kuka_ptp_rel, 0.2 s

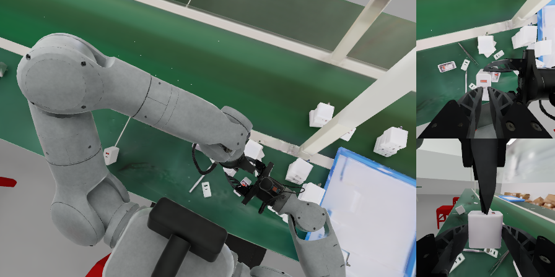R joints -108 -33 75 -125 38 -4 42, 266 -21 169, 17 97 -15, 99 -17 3, 55. L joints 126 73 -141 -123 157 16 44, 264 -11 211, 4 -14 -99, -16 -98 13, 8. Camera 79 -28 1014, 26 14 -95, 46 -89 0

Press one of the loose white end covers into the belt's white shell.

R: PTP_REL {A1 -0.40, A2 -0.03, A3 0.55, A4 -0.37, A5 0.62, A6 -0.06, A7 -0.06}
R: GRIP(15.3)
L: PTP_REL {A1 -0.57, A2 1.10, A3 0.93, A4 0.07, A5 -0.09, A6 0.08, A7 -1.42}
L: GRIP(7.2)
